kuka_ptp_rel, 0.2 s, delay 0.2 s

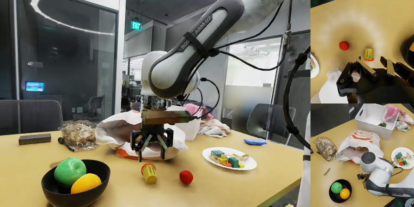R joints 4 -7 5 -147 -2 139 42, 430 68 78, -2 -2 -100, 52 85 -3, 76. Camera 101 481 338, 62 -77 -13, -77 -63 7

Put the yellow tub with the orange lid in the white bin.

PTP_REL {A1 0.00, A2 0.00, A3 -0.03, A4 0.08, A5 0.08, A6 -0.23, A7 -0.13}
GRIP(76.5)
